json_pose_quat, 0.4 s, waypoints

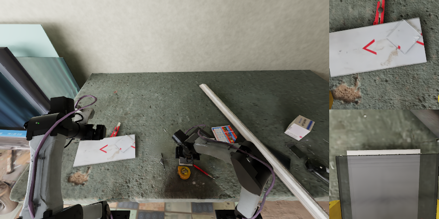R 299 -95 45, 26 -5 -96, -8 -100 3, 81. L 274 362 320, 51 3 -86, 1 -100 -3, 94. Camera -85 30 822, 71 1 -71, 0 -100 -1
{"right": {"position": [0.299, -0.095, 0.045], "rotation": [0.021, 0.990, -0.039, 0.134], "gripper": 0.081}, "left": {"position": [0.274, 0.362, 0.320], "rotation": [0.015, -0.965, 0.000, -0.263], "gripper": 0.094}}

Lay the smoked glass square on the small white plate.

{"right": {"position": [0.301, -0.091, 0.024], "rotation": [0.012, 0.990, -0.034, 0.140], "gripper": 0.074}}
